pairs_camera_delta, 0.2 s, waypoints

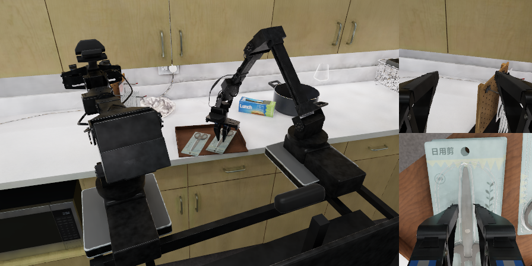R 99 28 1319, -8 89 46, -91 -25 33, 18. L -327 -194 847, -43 -51 74, 90 -22 37, 65. Camera 747, 0 -85 -53

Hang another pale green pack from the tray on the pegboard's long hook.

R: position x=-2 y=-9 z=-1 rotation rx=+0.9 ry=-0.2 rz=+0.6 grip=-6 | L: position x=+0 y=+0 z=+0 rotation rx=-0.1 ry=+0.0 rz=+0.0
